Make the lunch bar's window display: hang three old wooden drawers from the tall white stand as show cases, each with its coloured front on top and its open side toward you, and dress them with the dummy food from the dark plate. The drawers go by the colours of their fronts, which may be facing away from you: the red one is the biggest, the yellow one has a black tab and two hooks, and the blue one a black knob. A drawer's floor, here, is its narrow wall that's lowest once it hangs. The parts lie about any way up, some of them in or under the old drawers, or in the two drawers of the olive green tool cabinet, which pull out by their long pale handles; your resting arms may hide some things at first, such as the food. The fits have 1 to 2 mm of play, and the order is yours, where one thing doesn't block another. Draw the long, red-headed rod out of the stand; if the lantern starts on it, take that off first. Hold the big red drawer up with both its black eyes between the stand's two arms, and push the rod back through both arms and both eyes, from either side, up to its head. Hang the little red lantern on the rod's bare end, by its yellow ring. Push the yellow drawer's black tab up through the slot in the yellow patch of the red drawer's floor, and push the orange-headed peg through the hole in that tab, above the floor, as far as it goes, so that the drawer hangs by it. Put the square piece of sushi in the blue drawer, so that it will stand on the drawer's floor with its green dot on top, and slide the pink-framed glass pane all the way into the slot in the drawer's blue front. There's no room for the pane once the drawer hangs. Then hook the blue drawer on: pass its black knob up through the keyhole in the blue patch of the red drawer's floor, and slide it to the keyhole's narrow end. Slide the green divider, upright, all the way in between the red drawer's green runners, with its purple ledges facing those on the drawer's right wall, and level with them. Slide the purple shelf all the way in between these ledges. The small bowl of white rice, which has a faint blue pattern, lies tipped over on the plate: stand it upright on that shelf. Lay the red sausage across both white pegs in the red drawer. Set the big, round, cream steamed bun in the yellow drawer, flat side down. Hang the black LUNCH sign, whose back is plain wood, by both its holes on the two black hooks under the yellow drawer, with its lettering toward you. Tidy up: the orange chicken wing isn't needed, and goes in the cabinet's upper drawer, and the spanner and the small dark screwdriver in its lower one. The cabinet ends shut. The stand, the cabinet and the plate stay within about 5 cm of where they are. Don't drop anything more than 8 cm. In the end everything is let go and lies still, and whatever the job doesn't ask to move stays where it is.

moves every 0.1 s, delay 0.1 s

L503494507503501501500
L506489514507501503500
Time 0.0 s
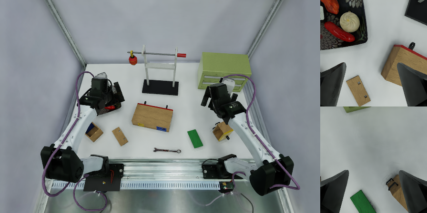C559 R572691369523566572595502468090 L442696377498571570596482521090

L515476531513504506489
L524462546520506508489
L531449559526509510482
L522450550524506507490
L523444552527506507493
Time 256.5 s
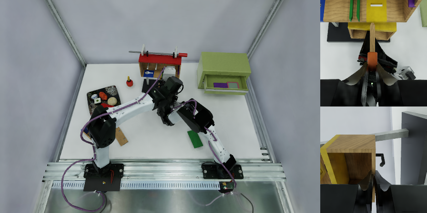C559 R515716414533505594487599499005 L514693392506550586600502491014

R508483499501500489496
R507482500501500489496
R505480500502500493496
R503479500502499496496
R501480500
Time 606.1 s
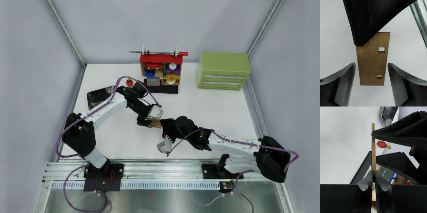C559 R505704344422549538453413515006 L495707344567570476461507408058

L479477506
L480474509
L482475509501501498500
L488482504
L493491499
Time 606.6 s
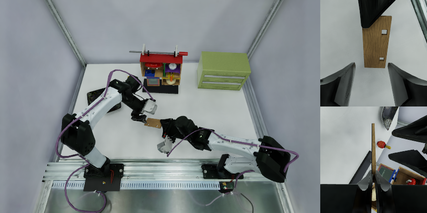C559 R505704344422549538452413514006 L489700348567571479462508408058

L498495497498503499500
L500495498499502498500
L501495499
L502495500
L502495500
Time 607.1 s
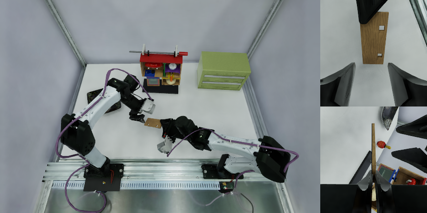C559 R505704344422549538452413514006 L487699348566571478461508408058

L502496500
L502497500
L502499499
hold
hold
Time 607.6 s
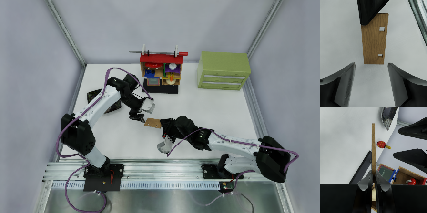C559 R505704344422549538452413514006 L488698348567570477461508408058

hold
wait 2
R501501502496499502495
R501502503493498504495
R504504511486498509495
R507507518481499512495
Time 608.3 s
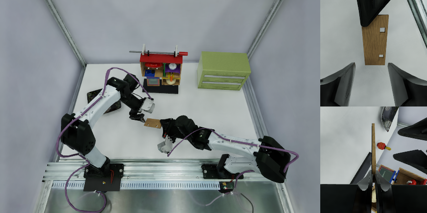C559 R505704344421549536453413515006 L488698348568570477461508408058

R509509523476500515495
R508509523474499517495
R507506522473498518495
R506503522474498519495
R505499523474498520495
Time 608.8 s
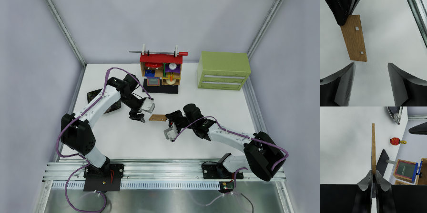C559 R512711355417548528466416542006 L488698348568570477461508408058

R503494525475498521495
R502489528476498522495
R502487529477498522495
R503488529477498522495
R505490528477498521495
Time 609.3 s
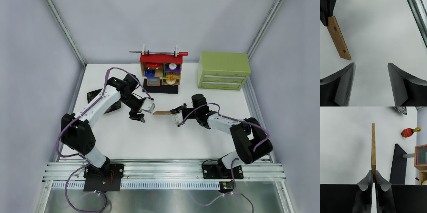C559 R517716366410539519484429569006 L488698348568570477461508408058

R506490529477499521495
R507491529476499520495
R508490530476498520495 L501502505504500501500
R509491531476498520495 L503503511508500501500
R510491531477498519495 L506507522515498502500
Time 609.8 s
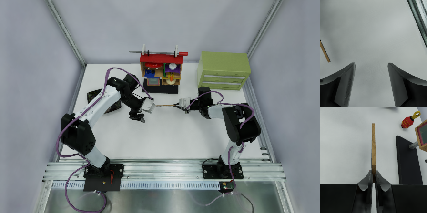C559 R522718379404525514500451587006 L488698348568570477461508408058

R511492530476499519495 L508510532521497503500
R511492530477499518495 L508513538526495505500
R512492530477499518495 L509511541530495505500
R511493529480499515495 L510508544533494505500
R510494527483498513495 L509505547534494504500
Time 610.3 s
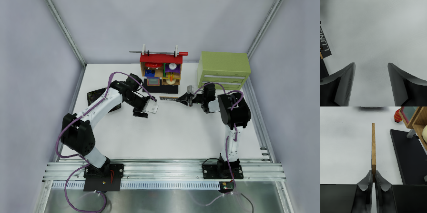C559 R527721391401509513511480597006 L491703358567574493463526411058

R507492524488498509495 L510504549535493503500
R505492522492498506495 L510502550535493503500
R502492519495499504495 L510500550536493503500
R500493519497499502495 L511496551537493502500
R499495518 L511495550536493502500
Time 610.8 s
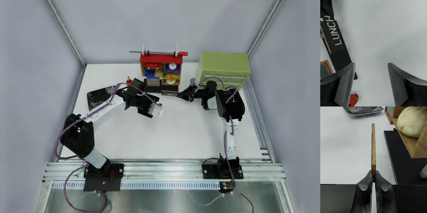C559 R528721399401502512512494599006 L494710371563575520464551422058

R500497517 L509495546534493502500
R500499514497500500495 L508494540529494502500
R501501511496500500495 L507498535525495502500
R501503508496500500495 L505500530521495502500
R502503507496500500495 L504501525519496502500
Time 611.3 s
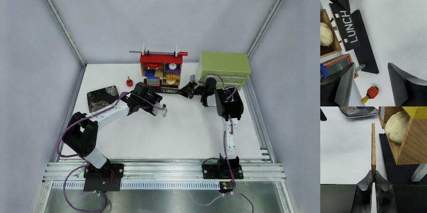C559 R528719404401501511511492599006 L497711383560567543466570438058

R502502507496500500495 L504500521516496502500
R502501507497500500495 L504499518515497502500
R501501506497500500495 L503500514512497502500
R501502505497500500495 L502503511510497502500
R502502505497501500495 L501506508508498503500
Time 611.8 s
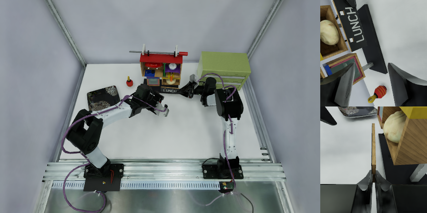C559 R527719404401501511511492599006 L498713388559563551466577445058

R502502505497501500495 L501504507507498503500
R502502504497501500495 L500502505507498502500
R501501503 L500500505506498502500
R501500502 L500499504506498501500
L500499504506498502500
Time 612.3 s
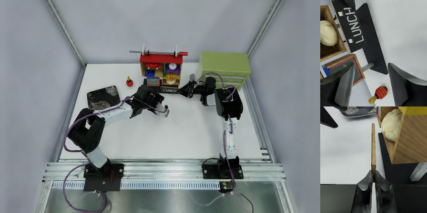C559 R527720405401501511511494599006 L499714388558562553465577447058

L500499504505498502500
L499500503504498501500
L499500503503498501500
L498500502
hold
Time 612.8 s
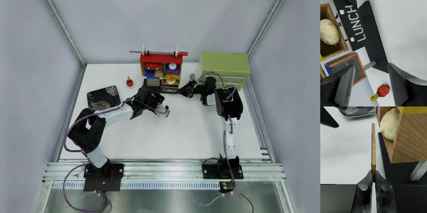C559 R528720405401501511511496599006 L498714389556561556465579450058

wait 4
R501500501
R502500501
R502500503
R503500505501500501495
R502501506
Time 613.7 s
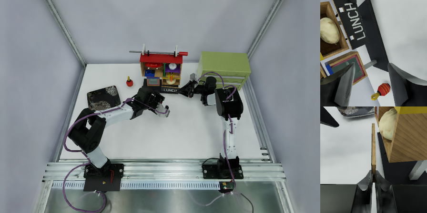C559 R528720406401501512512495599006 L498714390556560557465579450058

R501502506
R501502505
R500499505
R500499505
R500500505
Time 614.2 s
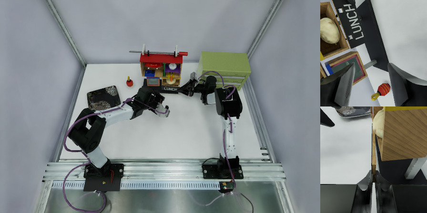C559 R529720409401501512512495599006 L498714390556560557465579450058

R500500504
R500501503
R500501502
R500501501
R500501500
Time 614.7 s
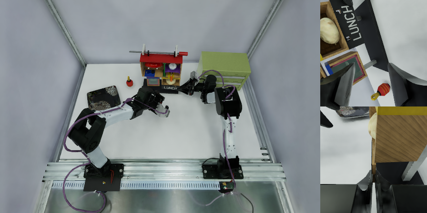C559 R528719410401500511511494599006 L498714390556560557465579450058

R500500500
hold
R500499500
R500498500
R500498500
R500497500
R500497500
R500497500
R500497500
R500497500
R500497500
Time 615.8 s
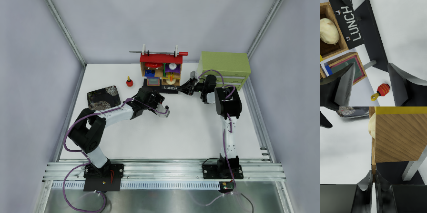C559 R528719410401500511511495599006 L498714390556561557465579450058

R500497500
R500497500
R500497500
R500497500
R500497500
R500497500
R500497500
R500497500
R501497500
R500498500
R500497500
R499498500
R498498500
R498498502501499500495
R497498503
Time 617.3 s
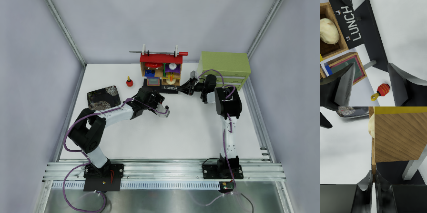C559 R529719410401501512511496599006 L498714390556561557465579450058

R498499505
R499501507
R499502509
R500504511
R500505511
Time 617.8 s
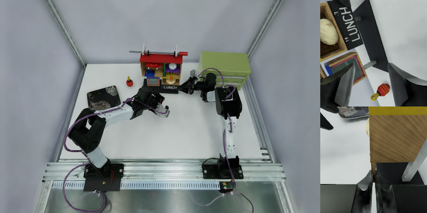C559 R528718411400501509509497600006 L498714389556561557465579450058

R500505511503502500495
R500505509503502500495
R500505509503502500495
R500505508503502500495
R500505508504502500495
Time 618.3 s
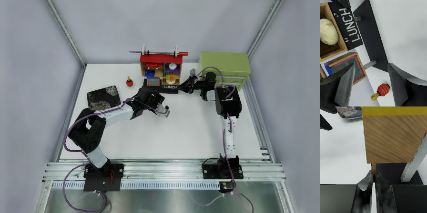C559 R528718412400501509509498600006 L498714389556561557465579450058

R500505507504502500495
R500505505503502500495
R501504503502502500495
R501503501
R500502500
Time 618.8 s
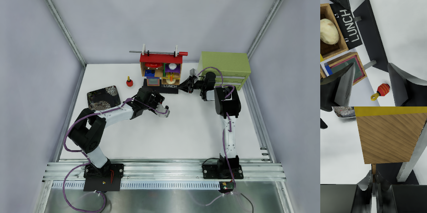C559 R528719414401501510510495599006 L498714389556561557465579450058

R500502499
R500502499
R500502499
R500502499
R500502499
R500502498
R500502498
R500502498
R500502498
R500503498
R500504497
R500504497
R500504497499500500519
R500504497499500500519
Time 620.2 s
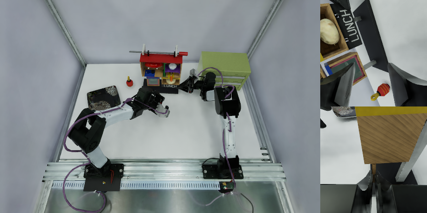C559 R528719414401501511511494599006 L498714389556561557465579450058

R500504497499500500517
R500505497
R500504498
R500503499
R500503499
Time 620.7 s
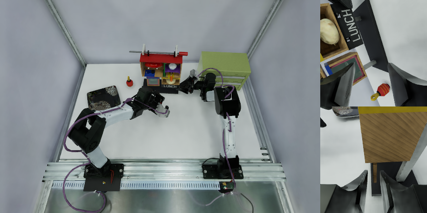C559 R528720413401500511511493599023 L498714389556561557465579450058

R500503499
R500502499
R500502499
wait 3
R501501499 L495500501498499497500
R503500498 L489500502496498495500
R507500498 L475501504492495490505
R510500498 L461501506488491485505
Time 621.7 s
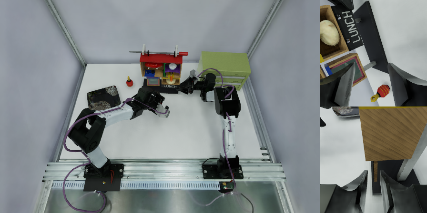C559 R529721413401501511511494599023 L498714389557560556466579449058

R509498498 L464501505490491487500
R509497498 L464500503489491486506
R508496497 L466501500488492485505
R507496497 L469502499488493486500
R510495497501499500500 L460502502487491485505
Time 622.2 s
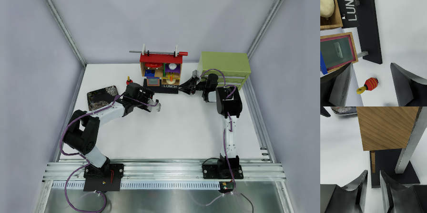C559 R532721414401501513513495599023 L485713393560558556483577438067

R512494497501501500500 L460503501486491485505
R511493496 L466505498487493486500
R515484495502506500500 L463507499486492485500
R518473495503510500500 L463508499485491483500
R516468496504509500500 L471508498486493486500
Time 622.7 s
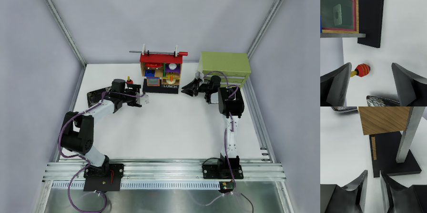C559 R537725411401502516516502599023 L471712396561554558503571430071

R512447502507510500487 L473509500486493486500
R508435504507510500487 L479510502486493486500
R504434500504510500490 L478510506486493485500
R503432498503509500489 L476511512486491485500
R503435498501509500489 L479511515486491485500
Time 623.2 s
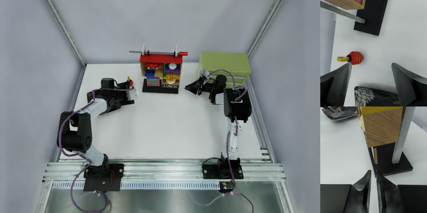C559 R541712410404502527527500596008 L460713398563551559521561424071

R503439497499509500494 L482510515486491484500
R503454498498508500500 L488507511489494487500
R503455499498507500500 L489508513489493487500
R503454500498507500500 L490509516490493486500
R503447501498508500500 L488511521489492485500
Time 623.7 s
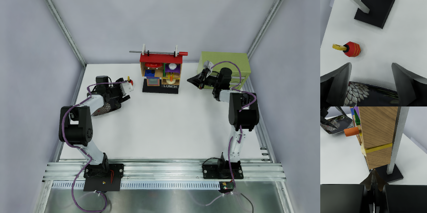C559 R542696409407503536536502593000 L454716403564550559536549420071

R502450502501506500500 L489509517491493488500
R502441507504506499500 L489508518491493488500
R501438511505505499500 L492506520492493487500
R501434513504505500500 L491509525491491485500
R501442509505504500500 L491509520492493488500
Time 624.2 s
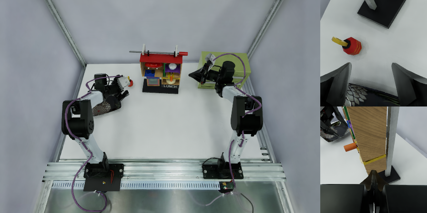C559 R543684411409505542542506591000 L451719409565548560548535420071

R500441508505504500500 L490510519491492487500
R500442509505503500500 L491508519492493487500
R499440511505503500500 L490507522492493487500
R499442510506503500500 L490509519492493488500
R499460505504502500500 L492507513494495491500
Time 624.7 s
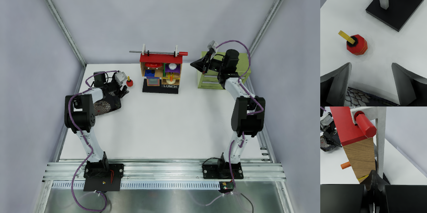C559 R543669417411504546546503589000 L449722416565546561558522422071

R499470503503501500500 L493506513494495491500
R499474503503501500500 L492506515495495491500
R498470504505501500500 L491507517495495491500
R498470504506501500500 L490509515494495491500
R499474504505501500500 L491508512495495492500
